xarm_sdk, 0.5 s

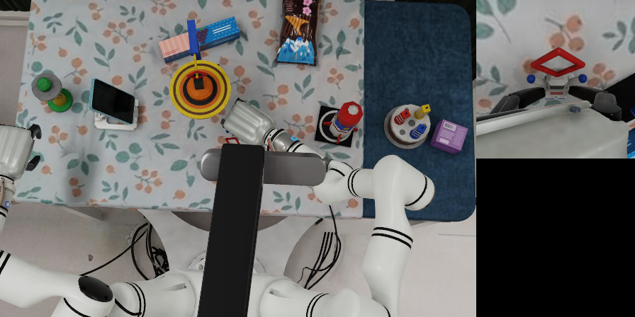R 423 -8 61, 18 5 -98, 39 91 12, 25, tips -4 79 129, -2 127 135, -12 91 82, -30 90 78, -49 95 76. L 325 441 184, 23 -29 -93, 96 -6 26, 37, tips 16 68 134, 18 126 141, 22 87 83, 39 88 76, 57 95 71. Camera 70 -19 1449, 20 1 -98, 5 -100 0
right.set_servo_cartesian([422.7, -8.0, 60.9, 173.0, 8.0, 156.0])
right.set_gripper_position(205)
right.move_thumb(-3.8, 78.6, 128.7)
right.move_index(-2.0, 126.8, 135.5)
right.move_middle(-11.7, 90.8, 82.0)
right.move_ring(-29.8, 90.2, 78.1)
right.move_little(-49.0, 95.4, 76.0)
left.set_servo_cartesian([324.7, 441.5, 183.7, 164.4, 15.6, 82.1])
left.set_gripper_position(296)
left.move_thumb(15.6, 67.5, 134.1)
left.move_index(18.0, 125.7, 140.6)
left.move_middle(21.6, 87.0, 83.3)
left.move_ring(38.6, 88.2, 76.2)
left.move_little(56.6, 94.5, 71.1)

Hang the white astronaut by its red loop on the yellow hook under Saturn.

right.set_servo_cartesian([465.8, -8.7, 81.7, 174.8, -19.1, 139.7])
right.set_gripper_position(0)
right.move_index(-2.0, 126.6, 135.4)
left.set_servo_cartesian([324.8, 441.4, 183.9, 164.4, 15.5, 82.1])
left.set_gripper_position(339)
left.move_thumb(15.6, 68.0, 134.0)
left.move_index(18.0, 125.4, 140.5)
left.move_middle(21.5, 87.0, 83.2)
